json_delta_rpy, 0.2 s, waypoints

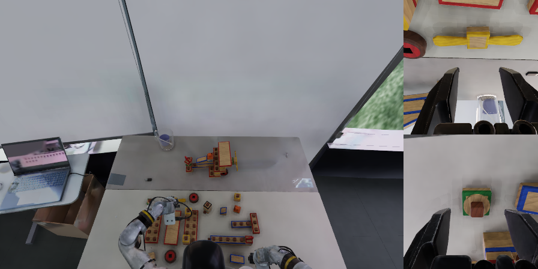R 113 -228 42, 13 -1 -99, 11 99 1, 49. L 367 149 84, 51 1 -86, -1 100 1, 37. Camera -67 -1 1086, 65 -1 -76, -3 -100 -2

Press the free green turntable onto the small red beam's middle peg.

{"right": {"position": {"x": 2.4, "y": -0.2, "z": -11.1}, "rotation": {"roll": -0.1, "pitch": -0.1, "yaw": 0.1}, "grip": 0.62}, "left": {"position": {"x": -0.1, "y": 0.1, "z": 0.1}, "rotation": {"roll": 0.0, "pitch": 0.1, "yaw": 0.1}, "grip": 0.45}}
